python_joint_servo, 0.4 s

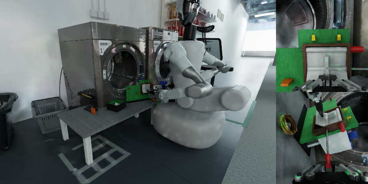R joints -110 41 15 125 -52 2 16, 301 -96 356, 79 58 -20, 33 -13 94, 14. L joints -69 80 160 -120 3 -15 4, 341 86 350, 94 -33 -12, -34 -94 0, 8. Camera -569 1156 758, 67 -68 -29, -71 -70 1
right.servo_j([-1.920, 0.713, 0.253, 2.175, -0.903, 0.039, 0.287])
right.gripper.move(0.014)
left.servo_j([-1.206, 1.389, 2.790, -2.087, 0.047, -0.256, 0.066])
left.gripper.move(0.008)

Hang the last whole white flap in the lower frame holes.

right.servo_j([-1.890, 0.737, 0.222, 2.180, -0.920, 0.020, 0.258])
right.gripper.move(0.000)
left.servo_j([-1.206, 1.388, 2.790, -2.086, 0.047, -0.256, 0.065])
left.gripper.move(0.000)
